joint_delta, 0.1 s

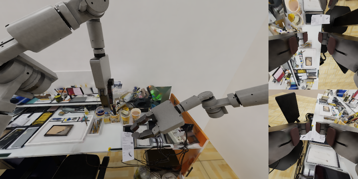R joints 9 53 134 96 6 36 -123, 404 12 142, -11 85 -52, 98 17 7, 32. L joints -37 96 -7 -46 -117 116 27, 478 153 285, 0 -1 -100, -100 -2 0, 49. Torso joints 97. Base. Camera 53 1 635, 87 1 -49, 0 -100 -1

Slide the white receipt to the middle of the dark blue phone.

R537518475535506436554498 L500500500500500500500499 B500500500
